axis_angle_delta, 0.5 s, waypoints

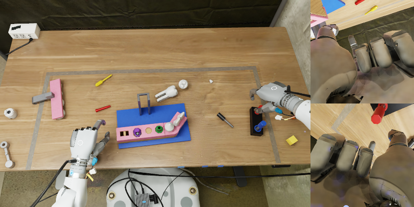R 513 -438 102, 7 -3 -100, -99 -9 -6, 35, tips -65 -142 228, -61 -187 229, -31 -146 129, -10 -149 126, 9 -156 117. L 438 176 109, 61 -28 -74, 79 26 55, 28, tips -51 146 218, -50 183 219, -20 149 122, 1 151 118, 20 157 110. Camera 107 0 1036, 42 -2 -91, -6 -100 0

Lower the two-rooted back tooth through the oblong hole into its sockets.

right position: 6.5 19.7 2.1; rotation: -0.62 0.61 0.49 12.9; gripper: 7.0; thumb: -0.7 1.6 0.1; index: -0.8 -1.9 0.1; ring: 0.0 0.0 0.0
left rotation: -0.47 0.80 0.37 0.1; gripper: 3.0; thumb: 0.0 0.1 0.0; index: 0.0 -0.1 0.0
